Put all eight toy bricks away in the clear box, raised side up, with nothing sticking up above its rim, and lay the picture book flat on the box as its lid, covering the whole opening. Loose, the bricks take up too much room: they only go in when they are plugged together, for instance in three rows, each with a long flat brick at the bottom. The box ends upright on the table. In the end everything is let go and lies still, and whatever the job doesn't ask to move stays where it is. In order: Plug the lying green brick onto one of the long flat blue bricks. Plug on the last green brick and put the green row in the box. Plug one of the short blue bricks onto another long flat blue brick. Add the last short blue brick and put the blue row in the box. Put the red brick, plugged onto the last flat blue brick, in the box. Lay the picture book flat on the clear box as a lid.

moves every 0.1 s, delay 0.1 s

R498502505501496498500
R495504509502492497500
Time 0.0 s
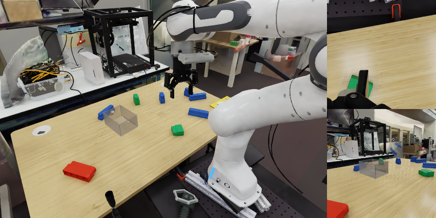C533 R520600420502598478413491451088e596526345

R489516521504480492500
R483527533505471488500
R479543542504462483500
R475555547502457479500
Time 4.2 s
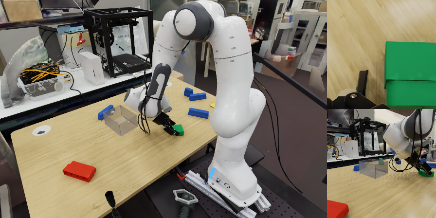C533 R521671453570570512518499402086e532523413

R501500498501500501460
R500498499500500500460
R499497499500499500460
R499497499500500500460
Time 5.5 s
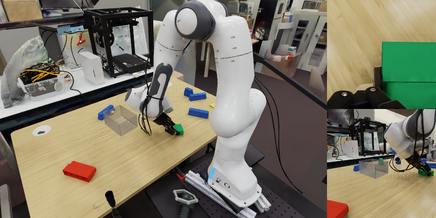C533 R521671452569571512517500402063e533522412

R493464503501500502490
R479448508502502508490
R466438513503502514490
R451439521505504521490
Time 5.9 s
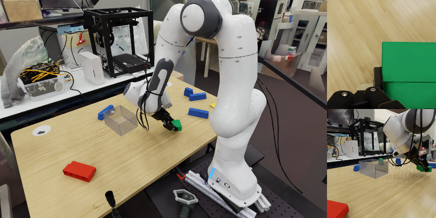C533 R517662455566574514516504401063e537519408

R439443528507505526490
R428455533507506530490
R422465535507506532490
R418475537506507534490
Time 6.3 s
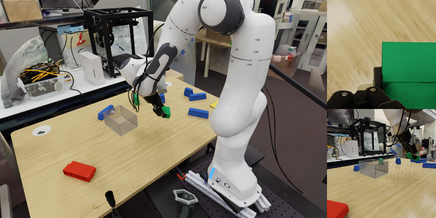C533 R500645463546587519508517402063e547513398

R415481539505507535490
R414487541504509535490
R413490543504510535490
R411497544503511535490
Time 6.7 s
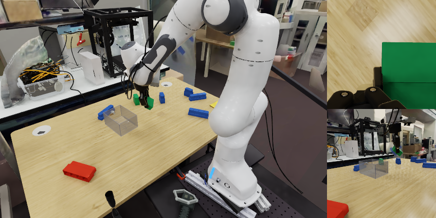C533 R476637473513596523494524403063e549513397

R409503545502511536490
R408510546500510536490
R407515548499510536490
R408522549498509536490
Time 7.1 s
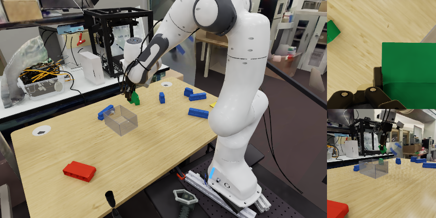C533 R452634484479594528475522406063e544516405

R407528549498508535490
R413538546498506532490
R419546544498506530490
R435550537498504524490
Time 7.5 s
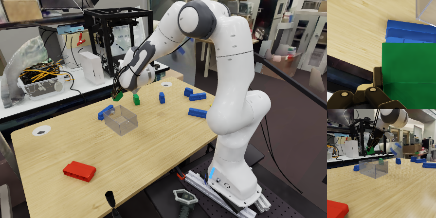C533 R428638494451582530461510408063e535526420

R449552532498503519490
R465543525499502512490
R476533518499501507490
R483522512500500504490
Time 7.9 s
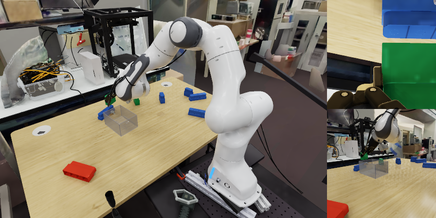C533 R416650501438573530457501410063e530540436

R487514508
R491510506
R493510506
R494511505
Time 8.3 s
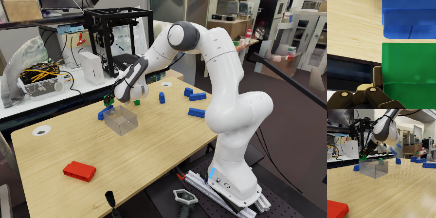C533 R414651502437571530456499410063e529544438

R495512505
R495512504
R496509503
R497505502
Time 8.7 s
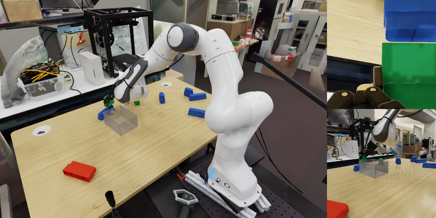C533 R413653503436571530457499410063e528546440

R498501501
R499498499
R500497499
R501498498
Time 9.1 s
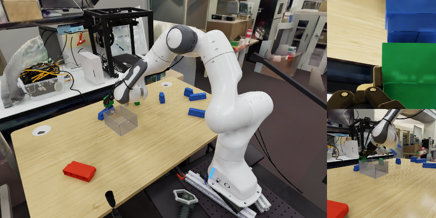C533 R412655504436571530457499410063e528548441

R502498498
R502499498
R502499498
R502499498
R502499499
R502499499
R502499499
R503499499
R503499499
R503500499
R503500499
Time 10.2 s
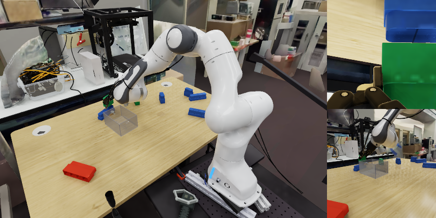C533 R412654503436570530457499410063e528547440

R502501499
hold
hold
hold
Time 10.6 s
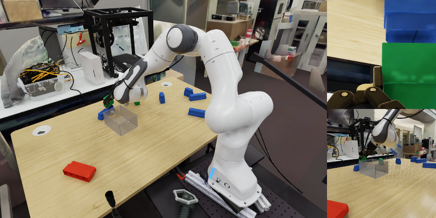C533 R413654503436571530457500410063e528547440

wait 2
R500501500
R500502500
R499505499
R499507498
R498508498
R498508499
R497506500
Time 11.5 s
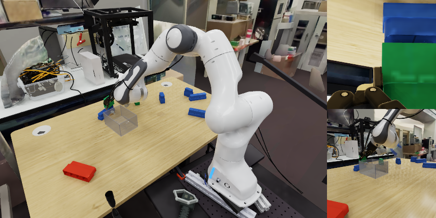C533 R413655502437571530457500410063e527547440

R497505501
R497504501
R497504501
R497504501
R497504501
R497505501
R497505502
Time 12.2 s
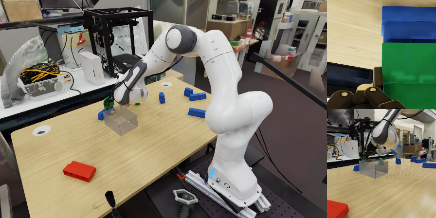C533 R413656502437571530457500410063e527547440

R497506502
R497507502
R496505503
R496505503
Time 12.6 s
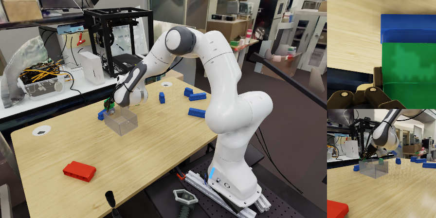C533 R414659502437571530457500410063e526549441

R496507503
R497508503
R497511503
R498514502
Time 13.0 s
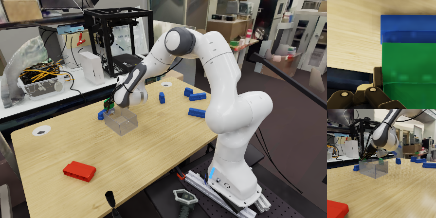C533 R413659502436570531456500410063e526550441

R498515502
R499518501
R500521501
R501523500
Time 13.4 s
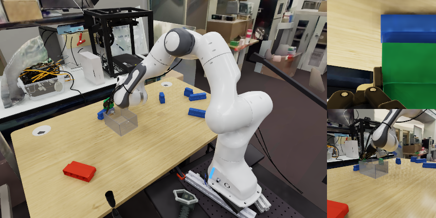C533 R412659503435569532456500410063e525551441

R502526500499498497490
R503529499499498497490
R504530499499498497490
R500522501
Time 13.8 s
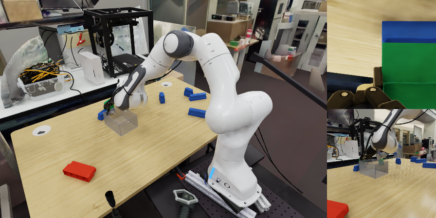C533 R413662502436570531455499411063e525552442

R499520501
R499522501
R500500500500500500490
hold
R500499500
hold
R500497500
R500494500
R500490500
R500486500
R501486499
R501487499
R501489498
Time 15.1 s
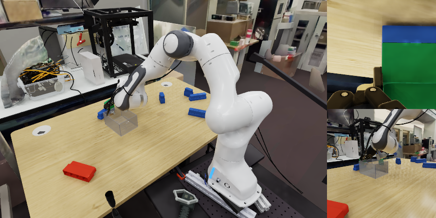C533 R412662503435569532455499411063e525552442

R502491498
R502492497
R502492497
R502493497
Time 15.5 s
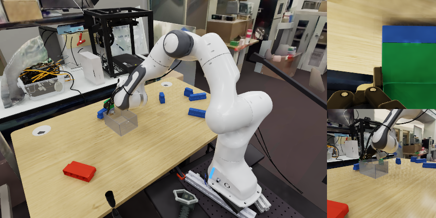C533 R412661503435569532455499411063e525552442

R502496496
R503499496
R502501497
R502502499
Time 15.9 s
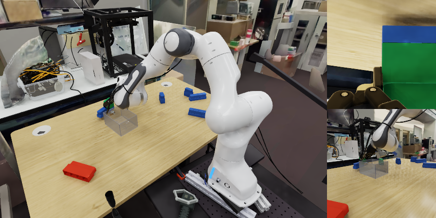C533 R412659502435569532455499411063e525550441

R501502501
R501501502
R500501502
hold
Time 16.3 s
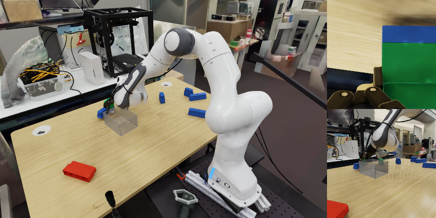C533 R413659502436570531455499411063e525550441

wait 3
R499501501
R499503501
R499506500
R499509500
R498512500
R498514500
R498513501
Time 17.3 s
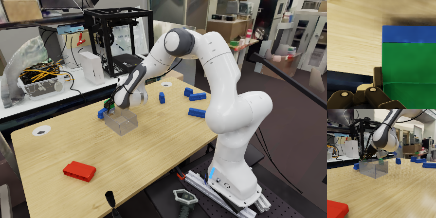C533 R413660502436570531455499411063e525550441

R497511502
R497508503502500501520
R496505504502500501520
R496504505502500501520
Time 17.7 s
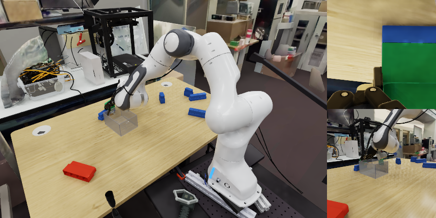C533 R414663501437571530455498411067e525551442

R496504505502500501513
R496504505
R496503505
R496503504
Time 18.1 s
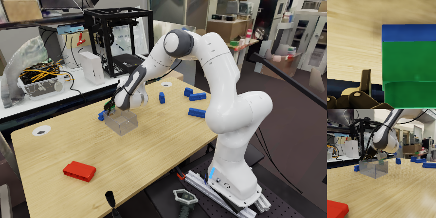C533 R414663501437571530455498411083e525552442

R497502503
R497501501
hold
hold
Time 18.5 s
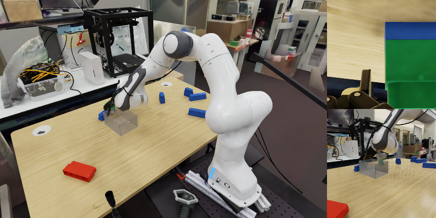C533 R413663502436570531455499411083e524553442

R500502499
R503499498
R506495497
R516484495499501499500
R526472493497501498500
R542460499490506494489
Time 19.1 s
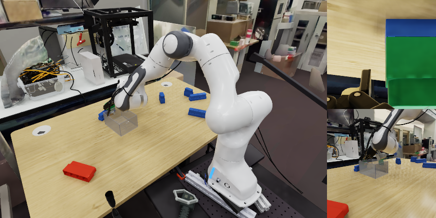C533 R413662503436570532455499411083e525552442

R556450504484510490489
R565452515476517484480
R569457521471522479488
R567468526469527476482
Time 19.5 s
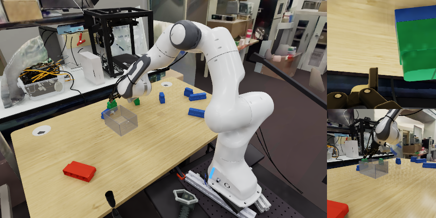C533 R424653509445578528446492416066e531542438

R560476530469530475492
R552488533472532475493
R546498535474533475500
R539508534479530476500
